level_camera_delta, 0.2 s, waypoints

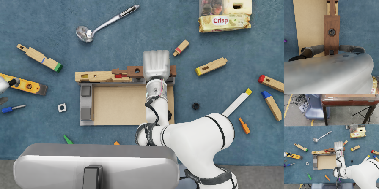R 20 963 228, -19 98 0, -3 0 100, 32, tips 3 97 120, -9 125 147, -17 78 93, -35 75 87, -51 83 81. L -410 922 151, 28 96 -1, 64 -18 74, 42, tips 0 86 125, 19 124 151, 18 80 75, 34 84 73, 51 87 68. Camera 1136, 0 99 15, 100 0 0

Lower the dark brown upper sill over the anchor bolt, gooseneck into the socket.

R502510499500500500468t500500500m500500500 L501499500500500500505t500500499i500499500l500500500
